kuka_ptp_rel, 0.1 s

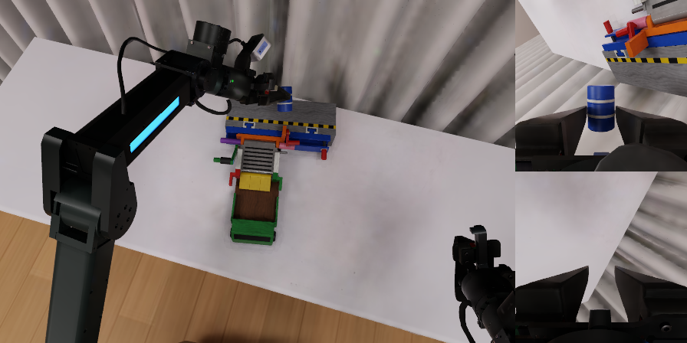R joints -14 63 34 -16 -7 58, 314 -300 201, 71 -3 -70, 66 37 65, 28. L joints -9 141 118 -28 48 -10, 566 40 177, 30 -80 -52, 40 60 -69, 32. Camera 149 6 763, 38 7 -92, 20 -98 0

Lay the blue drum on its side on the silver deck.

R: GRIP(29.2)
L: PTP_REL {A1 -0.28, A2 -0.48, A3 1.09, A4 -3.52, A5 -1.77, A6 -5.84}
L: GRIP(0.0)
